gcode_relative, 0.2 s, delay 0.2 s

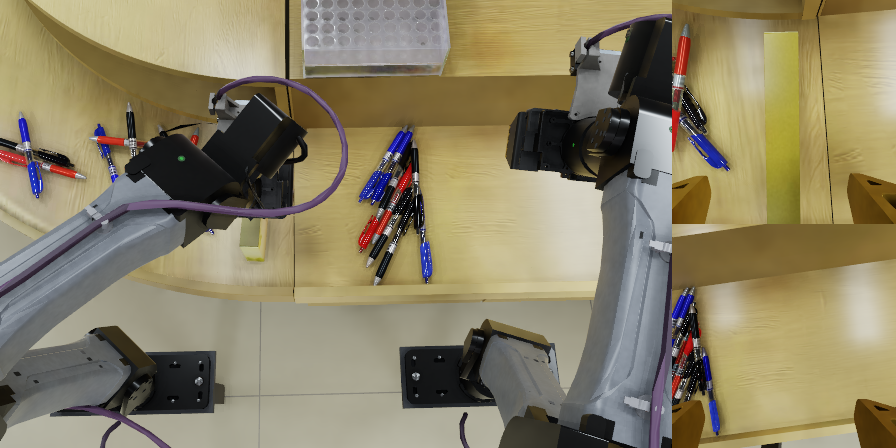R 237 -293 223, 42 -5 -90, -13 -99 0, 74. L 234 71 135, 41 -2 -91, -7 -100 -1, 66. Camera -41 -25 837, 30 -2 -95, -2 -100 1

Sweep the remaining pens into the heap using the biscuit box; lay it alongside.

T1 G91 G1 X0.0 Y0.0 Z0.0 A0.0 B0.0 C0.0 S74.6
T2 G91 G1 X1.1 Y0.1 Z-20.1 A0.0 B0.0 C0.0 S65.2
